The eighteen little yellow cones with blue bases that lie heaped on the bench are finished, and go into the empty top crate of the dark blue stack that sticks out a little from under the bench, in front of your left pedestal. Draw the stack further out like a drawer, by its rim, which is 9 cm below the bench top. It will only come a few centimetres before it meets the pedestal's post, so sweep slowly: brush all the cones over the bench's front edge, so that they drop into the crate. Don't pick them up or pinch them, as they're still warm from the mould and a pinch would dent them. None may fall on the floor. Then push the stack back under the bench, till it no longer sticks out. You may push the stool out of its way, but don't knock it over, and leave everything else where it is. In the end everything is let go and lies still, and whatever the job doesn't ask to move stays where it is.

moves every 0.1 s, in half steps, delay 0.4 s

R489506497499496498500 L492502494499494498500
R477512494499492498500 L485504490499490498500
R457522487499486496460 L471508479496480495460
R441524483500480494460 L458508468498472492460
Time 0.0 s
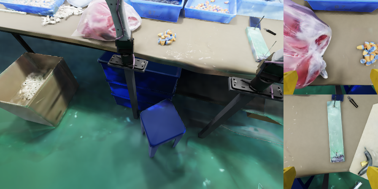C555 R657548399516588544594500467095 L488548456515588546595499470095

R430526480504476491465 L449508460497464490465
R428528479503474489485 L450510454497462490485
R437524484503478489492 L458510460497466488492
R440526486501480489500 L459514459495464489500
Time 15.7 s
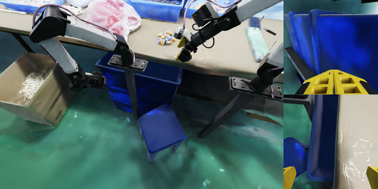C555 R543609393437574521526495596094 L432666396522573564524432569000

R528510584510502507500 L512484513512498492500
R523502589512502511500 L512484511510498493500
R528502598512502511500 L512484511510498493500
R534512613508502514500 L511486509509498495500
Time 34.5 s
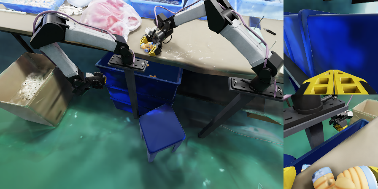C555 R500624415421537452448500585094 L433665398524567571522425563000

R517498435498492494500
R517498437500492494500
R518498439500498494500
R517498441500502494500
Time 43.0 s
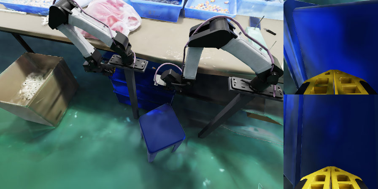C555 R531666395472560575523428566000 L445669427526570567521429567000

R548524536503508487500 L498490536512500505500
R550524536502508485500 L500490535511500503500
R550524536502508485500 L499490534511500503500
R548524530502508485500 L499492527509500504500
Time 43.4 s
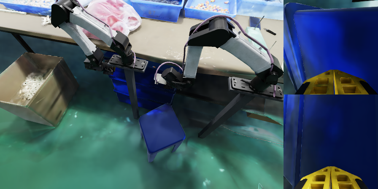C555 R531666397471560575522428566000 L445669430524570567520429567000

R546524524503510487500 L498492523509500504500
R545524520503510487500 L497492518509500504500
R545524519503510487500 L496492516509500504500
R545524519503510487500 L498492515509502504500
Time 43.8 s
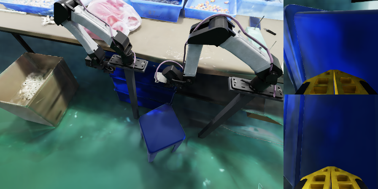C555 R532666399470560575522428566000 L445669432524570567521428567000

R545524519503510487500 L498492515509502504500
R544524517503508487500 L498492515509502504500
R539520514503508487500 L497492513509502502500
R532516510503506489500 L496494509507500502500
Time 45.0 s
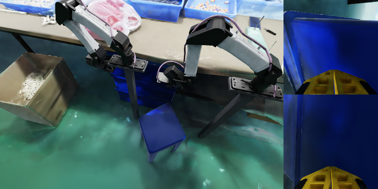C555 R537669402476560576520426564000 L445668435523567570521426564000

R494498487 L496500487
R491496476 L491498476
R483492455 L486492456
R471486433 L480490437
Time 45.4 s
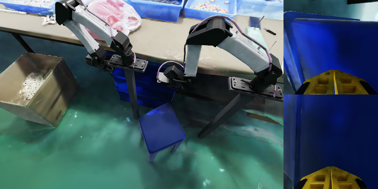C555 R538669402477560577520426564000 L445668435523567570521426564000

R455474413496494507540 L478480423494504502540
R440460398493492510540 L482470416494508500540
R438452412492492515540 L496470426493512498540
R433432411492494517521 L506456419490514494521
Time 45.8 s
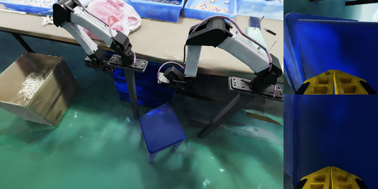C555 R541669400484559579519423561000 L443667430521565573519424562000

R435420404492496517513 L512442411489516491513
R439416401491496513500 L512432411488514489500
R442414404491494513500 L512428418490514488500
R452428424491496511500 L524438439492518486500
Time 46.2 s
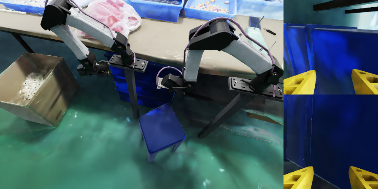C555 R537665389483559579517423561057 L435662420516564575521424561057

R464442438490496509500 L537448454493518483500
R470464452490496509500 L539466470493516483500
R470476461488494510500 L538478479491514484500
R465480466489494512500 L531486485492512486500
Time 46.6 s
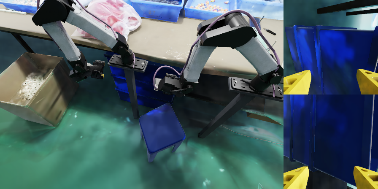C555 R532653378481557580518422560060 L430652408514566574523425562059

R461478465489492513500 L523490485491510490500
R457478466490492515500 L518492484492508492500
R455478465490492515500 L517492485492508492500
R458480468490492515500 L515494487492506492500
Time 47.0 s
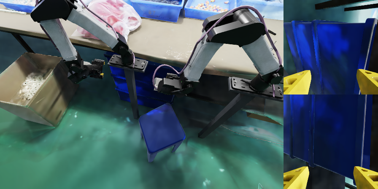C555 R533652376484558580517422560060 L433649406519565574522424561059

R471488477491494511500 L512496490494504493500
R488500489493496504500 L509498493496502495500
R499508496 L505500496
R501506498
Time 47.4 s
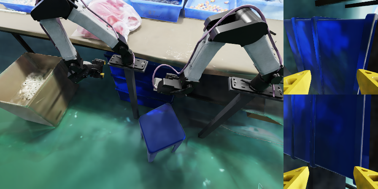C555 R529649374480558579520423561060 L434648405522566572523425562059

R502504499
R502504501
R502504501
hold
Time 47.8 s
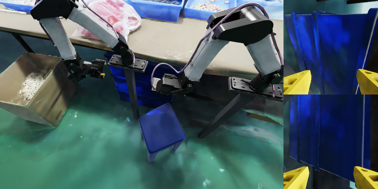C555 R527648372478560577520426564060 L435648404524567570522426563059

hold
hold
R502502501
R502502501
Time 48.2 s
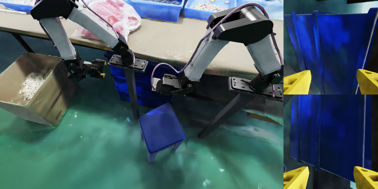C555 R527649372478560577520426564060 L435648404525567570522426563059

R502502501
R502502501
R502502501
R502502501
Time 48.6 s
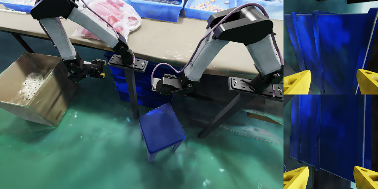C555 R527648372477560577520426564060 L435648404525567570522426563059

R502502501
R502502501
R502502501
R502502501
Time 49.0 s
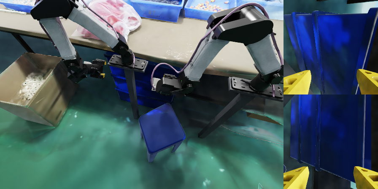C555 R527649372477560577520426564060 L435648404525567570522426563059

hold
R502502501
done
